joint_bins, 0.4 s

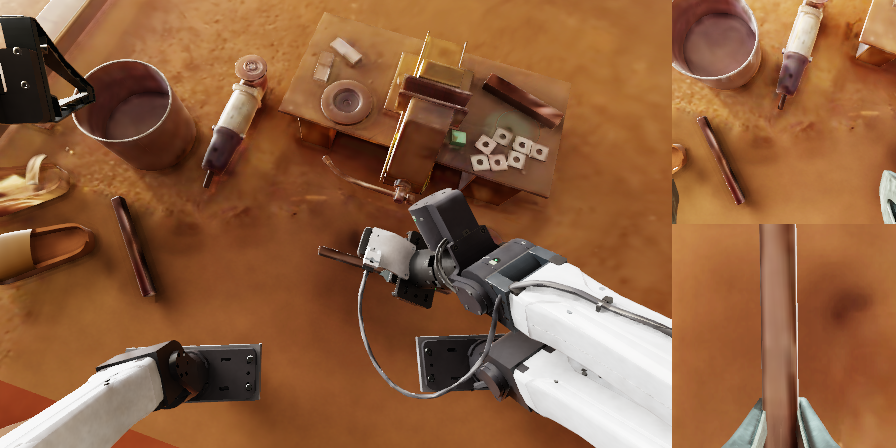R joints 29 69 18 -22 -18 -39, 150 -88 100, 11 42 -90, 94 -33 -4, 15. L joints 13 77 98 -84 7 11, 274 272 414, 47 -2 -88, 0 -100 2, 98. Camera 82 11 650, 27 -2 -96, -4 -100 1

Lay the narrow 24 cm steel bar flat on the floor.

172 177 151 160 148 174 0 128 128 128 128 128 128 255
